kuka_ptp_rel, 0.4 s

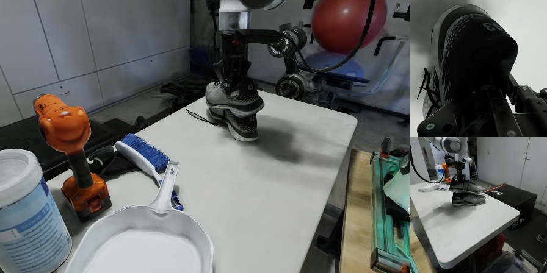R joints 3 9 3 -110 8 114 27, 567 88 163, -10 12 -99, 43 90 7, 16. Camera 291 750 451, 40 -74 -54, -87 -50 3

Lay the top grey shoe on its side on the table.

PTP_REL {A1 -0.16, A2 -7.11, A3 -1.29, A4 -6.53, A5 -15.09, A6 -1.05, A7 -2.95}
GRIP(0.0)
